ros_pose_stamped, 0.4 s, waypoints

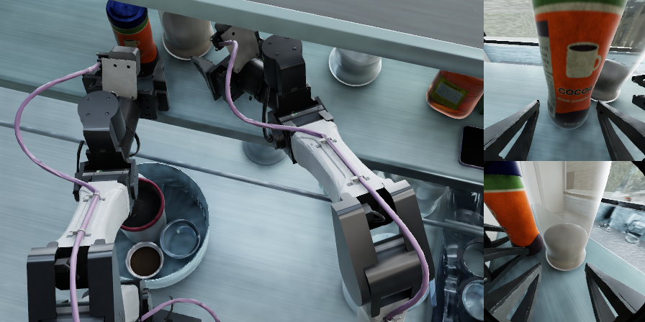R 436 173 42, 49 83 -26, 86 -51 -1, 62. L 384 292 34, 98 13 -16, 13 -99 2, 81. Camera -106 -15 881, 39 10 -92, 24 -97 0
right_pose: {position: {x: 0.4360, y: 0.1733, z: 0.0418}, orientation: {x: -0.692, y: -0.390, z: -0.527, w: 0.303}}
right_gripper: {position: 0.0623}
left_pose: {position: {x: 0.3841, y: 0.2915, z: 0.0338}, orientation: {x: -0.758, y: -0.055, z: -0.649, w: 0.037}}
left_gripper: {position: 0.0808}

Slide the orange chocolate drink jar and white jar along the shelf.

right_pose: {position: {x: 0.4491, y: 0.1869, z: 0.0358}, orientation: {x: -0.701, y: -0.379, z: -0.528, w: 0.293}}
right_gripper: {position: 0.0617}
left_pose: {position: {x: 0.4001, y: 0.2935, z: 0.0558}, orientation: {x: -0.736, y: -0.054, z: -0.674, w: 0.048}}
left_gripper: {position: 0.0542}
